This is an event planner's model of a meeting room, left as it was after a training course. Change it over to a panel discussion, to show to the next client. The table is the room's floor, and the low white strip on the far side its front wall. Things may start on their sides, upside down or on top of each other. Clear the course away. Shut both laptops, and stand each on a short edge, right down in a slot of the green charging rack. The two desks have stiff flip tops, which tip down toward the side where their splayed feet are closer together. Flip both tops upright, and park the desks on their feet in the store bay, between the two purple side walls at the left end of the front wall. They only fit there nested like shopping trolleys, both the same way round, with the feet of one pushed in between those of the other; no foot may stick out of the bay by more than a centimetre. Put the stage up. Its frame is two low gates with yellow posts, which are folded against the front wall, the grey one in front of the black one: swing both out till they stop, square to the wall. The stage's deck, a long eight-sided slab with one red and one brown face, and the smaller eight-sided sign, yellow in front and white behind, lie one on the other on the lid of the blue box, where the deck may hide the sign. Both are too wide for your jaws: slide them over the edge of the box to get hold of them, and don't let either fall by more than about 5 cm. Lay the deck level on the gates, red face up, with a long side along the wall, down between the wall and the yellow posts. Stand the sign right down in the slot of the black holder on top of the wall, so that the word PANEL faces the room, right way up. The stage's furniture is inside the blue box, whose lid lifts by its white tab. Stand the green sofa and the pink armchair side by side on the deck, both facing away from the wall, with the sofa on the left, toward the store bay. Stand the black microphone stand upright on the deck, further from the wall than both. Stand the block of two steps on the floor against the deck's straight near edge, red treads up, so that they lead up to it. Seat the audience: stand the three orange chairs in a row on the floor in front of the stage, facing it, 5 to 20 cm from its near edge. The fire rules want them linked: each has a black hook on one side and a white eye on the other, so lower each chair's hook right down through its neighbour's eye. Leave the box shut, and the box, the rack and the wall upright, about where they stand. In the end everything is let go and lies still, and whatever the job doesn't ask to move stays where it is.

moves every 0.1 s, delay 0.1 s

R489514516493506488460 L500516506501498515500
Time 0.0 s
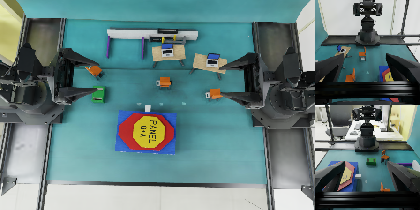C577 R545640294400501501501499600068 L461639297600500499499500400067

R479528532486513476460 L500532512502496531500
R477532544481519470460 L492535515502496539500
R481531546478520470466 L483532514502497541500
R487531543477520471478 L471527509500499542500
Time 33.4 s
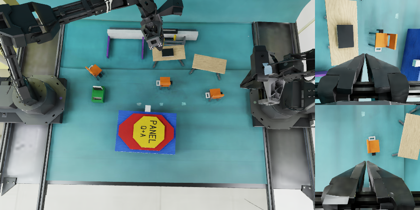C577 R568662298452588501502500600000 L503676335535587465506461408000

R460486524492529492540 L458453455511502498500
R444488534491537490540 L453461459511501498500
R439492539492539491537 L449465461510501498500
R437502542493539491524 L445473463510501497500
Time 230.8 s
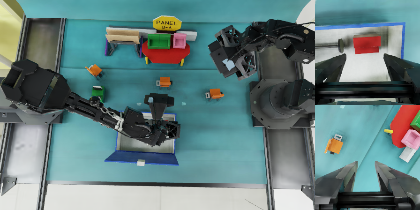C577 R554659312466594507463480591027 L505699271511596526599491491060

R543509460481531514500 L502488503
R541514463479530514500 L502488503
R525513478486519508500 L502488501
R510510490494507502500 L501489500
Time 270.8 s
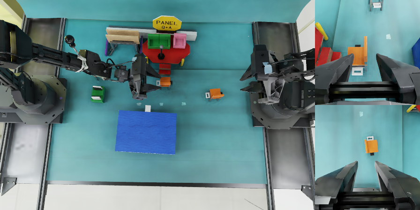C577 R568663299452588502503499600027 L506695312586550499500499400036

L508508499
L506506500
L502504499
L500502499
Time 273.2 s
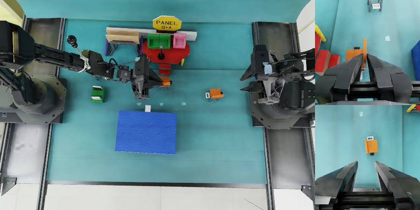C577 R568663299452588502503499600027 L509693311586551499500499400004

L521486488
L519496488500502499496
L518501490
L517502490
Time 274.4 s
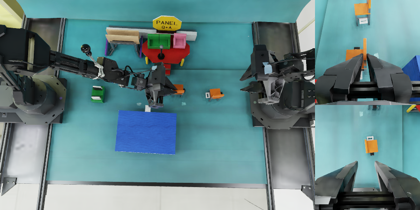C577 R568663299452588502503499600027 L521694303586551496496499400005

L503493498
L502494499
L502493500
L502494500
L503493500
L502494500
L502493500
L503493500
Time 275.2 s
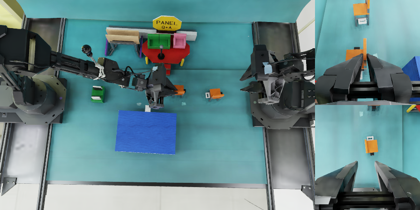C577 R568663299452588502503499600027 L521694302586551496496499400005

L503493500
L502495500
L500497499
L500498500
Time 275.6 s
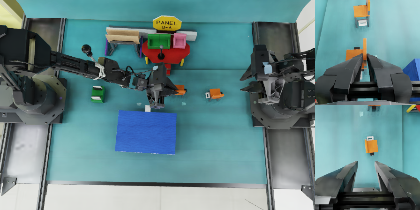C577 R568663299452588502503499600027 L522693302586551496496498400005

L500498499
hold
hold
hold
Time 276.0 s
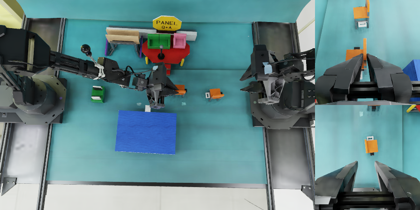C577 R568663299452588502503499600027 L522692302586550495496498400005

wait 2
L499506502
L498509502501500501496
L496514503
L496516503
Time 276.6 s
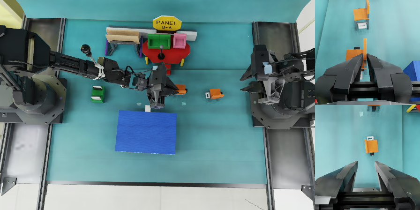C577 R568663299452588502503499600027 L523692302587549496496499400005

L496520502
L495521503
L495521503500500503496
L495516502
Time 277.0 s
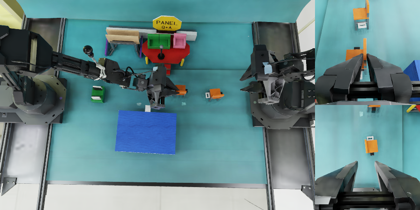C577 R568663299452588502503499600027 L523694302587548495495499400005

L496512503
L496511504
L496511504
L496511504
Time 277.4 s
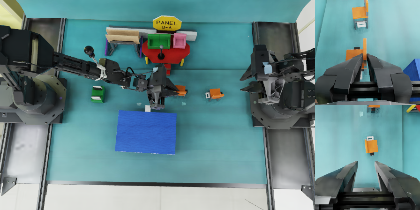C577 R568663299452588502503499600027 L523694302587549495494500400005

L496511504
L497510504
L497510503
L497508503
L498505501
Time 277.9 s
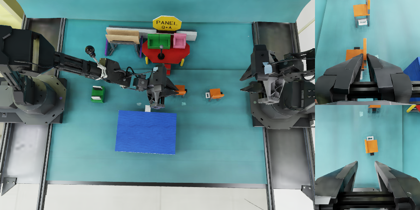C577 R568663299452588502503499600027 L522695303587550496495499400005

L499503500
L499502500
hold
hold
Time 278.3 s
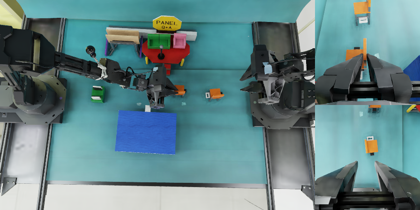C577 R568663299452588502503499600027 L522696303586550496495499400005

hold
hold
L500500500500500499521
L499501500500500499521
L500500500500500499516
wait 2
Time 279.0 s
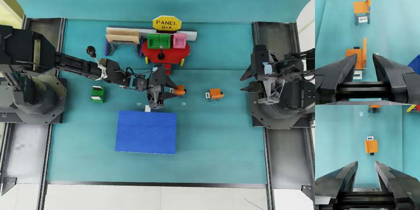C577 R568663299452588502503499600027 L522696303586550495495499400025

hold
hold
R493525502501497493508
R486549504501494487508
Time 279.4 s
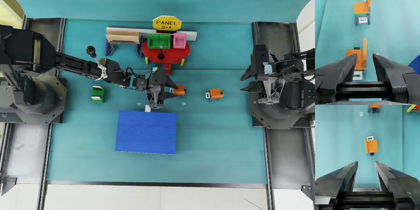C577 R568664299453588502502498600030 L522696303587550495495499400025

R489567504501492481505 L491494500
R495572504501492480500 L482488501
R500548503500496487500 L471473505502498501500
R502522502500499495500 L464461510503496501500
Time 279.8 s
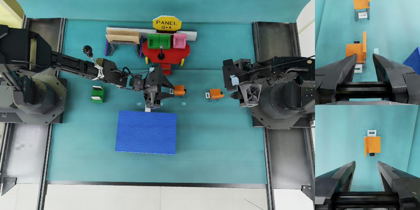C577 R565686300473596500491498600034 L516695303586551496496500400025

R502506501 L456454518505493506500
R502503501 L451450525507490510500
R502501501 L443453524506489513500
R502502500 L438457519504490514500
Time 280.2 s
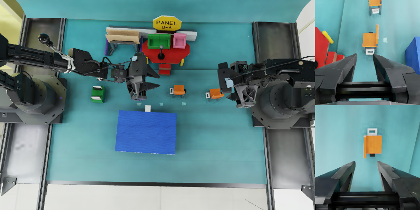C577 R565687300474596500491498600034 L500678311580560509506508400025

R502501501 L432465508501493515500
L429471501498495515500
L427478493496498515500
L427483489495500515500
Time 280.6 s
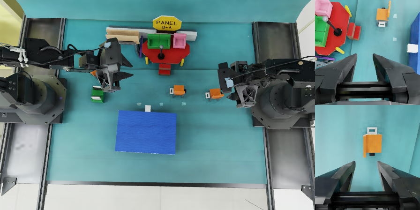C577 R565688300474597500492498600034 L478667313569571514510510401025

L427488482493503515500
L427491478493505514500
L428496473492507514500
L428499470492509513500
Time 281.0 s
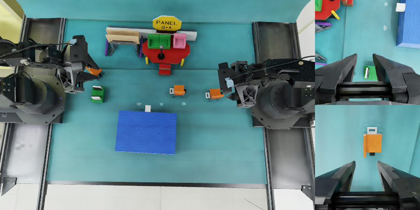C577 R565688300474597500492498600034 L449661306556583505503504400025

L454502480495507509500
L479504491497503506500
L496504498498501504500
L500502499
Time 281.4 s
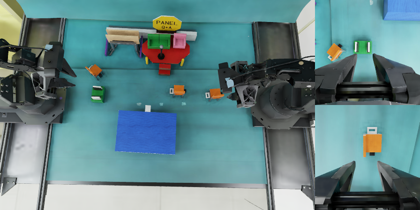C577 R565688300474597500492498600034 L437661301551586499497500400025

L500503500
L501502500
hold
hold
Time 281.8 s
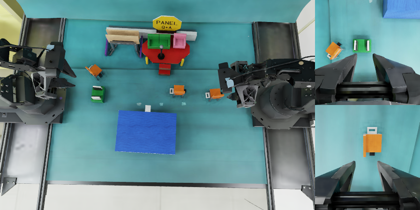C577 R565688300474597500492498600034 L437662301549587498497499400025

hold
hold
L501498500
L501498500
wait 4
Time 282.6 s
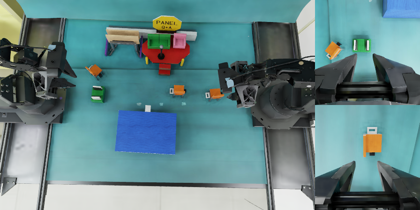C577 R565688300474597500492498600034 L437662301549587498497499400025

hold
R498510499499500499500
R497517498
R497521498
R497518498499500499500
R498516497
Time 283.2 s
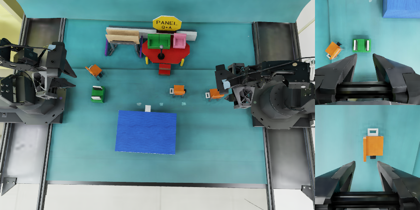C577 R564693300475597499492499600034 L437662301549587498497499400025

R499509498
R499508499
R499508498
R498509498
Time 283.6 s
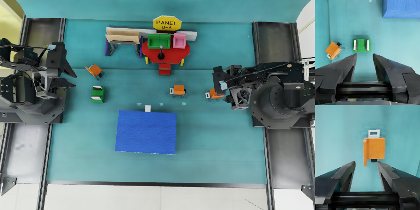C577 R564696300475597498493500600034 L437662301549587498497499400025

R499509498
R498505498
R497501498
R498500498
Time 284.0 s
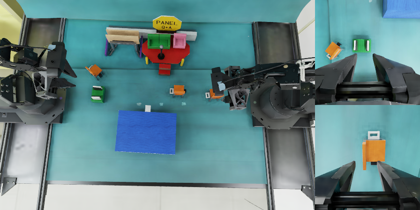C577 R563698300476597498493500600034 L437662301549587498497499400025

R498499498
R497498498
R498498498
R497498498
R497498498
R498498499
R498498500
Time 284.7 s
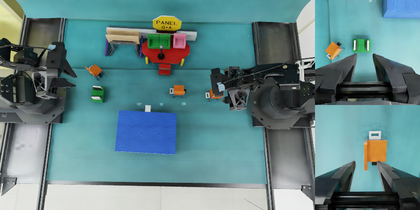C577 R563698300476597498492500600034 L437662301549587498497499400025

hold
hold
hold
R500500500500500501466
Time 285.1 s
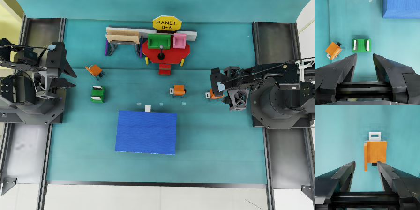C577 R563698300476597498492500600034 L437662301549587498497499400025

R500500500500500501466
R500500500500500501480
hold
hold
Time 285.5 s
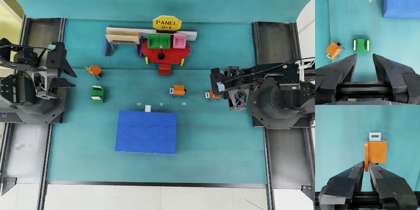C577 R562697300474597498492500600004 L437662301549587498497499400025

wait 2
R501501500
R501487500
R502473500
R485460503501501503497
R469455505501502506497
R453455506501502508497
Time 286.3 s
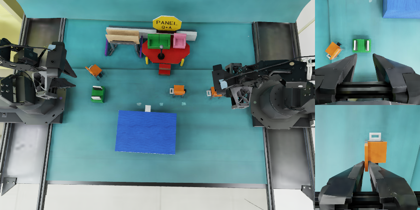C577 R559687300473596499493499600004 L437662301549587498497499400025

R443457507501502509497
R436460507501503509497
R433464506501504509497
R430475505501504507497
